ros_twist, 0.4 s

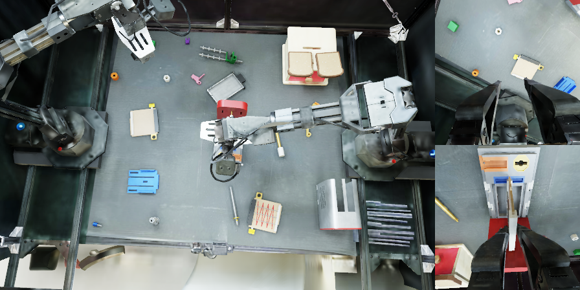R 14 -18 114, 26 -2 -97, 7 100 0, 9. L 174 226 254, 4 -6 -100, -82 -57 0, 31. Camera -277 1 1035, 26 2 -97, 4 -100 -1

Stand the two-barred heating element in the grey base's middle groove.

right_twist: {linear: {x: 0.013, y: -0.001, z: 0.000}, angular: {x: 0.00, y: 0.00, z: 0.00}}
right_gripper: {position: 0.000}
left_twist: {linear: {x: 0.000, y: 0.000, z: 0.000}, angular: {x: 0.00, y: 0.00, z: 0.00}}
left_gripper: {position: 0.032}
